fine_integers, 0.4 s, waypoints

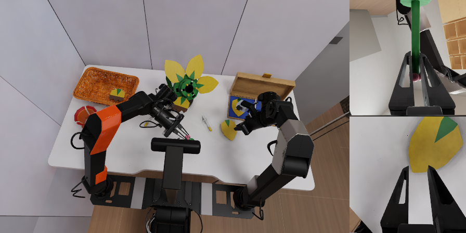R 279 -267 90, 12 45 -89, 72 -65 -23, 21. L 178 -40 177, -43 -78 -44, 78 -57 25, 9. Camera -106 -4 889, 46 2 -89, 8 -100 1
27855,-26709,8968,-25230,-10513,-4067,2114,17754,-3990,17674,20531,8523,-10797,893

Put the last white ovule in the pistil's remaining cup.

33979,-37172,6964,-30042,-2624,-3500,2220,17772,-4001,17665,20557,8493,-10764,0
